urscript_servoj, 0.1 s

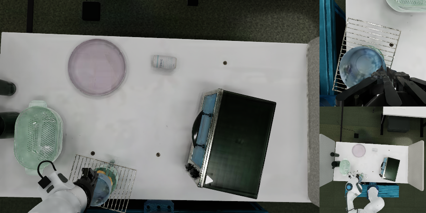R joints 35 -15 8 -162 4 146 -50, 265 245 173, 0 1 -100, 100 0 0, 4. Camera 504 28 935, 4 -2 -100, 2 -100 3
servoj([0.6146, -0.2553, 0.1415, -2.8187, 0.0696, 2.5454, -0.8697])
rq_move(242)

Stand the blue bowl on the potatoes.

servoj([0.6091, -0.2590, 0.1431, -2.8172, 0.0625, 2.5363, -0.8665])
rq_move(247)
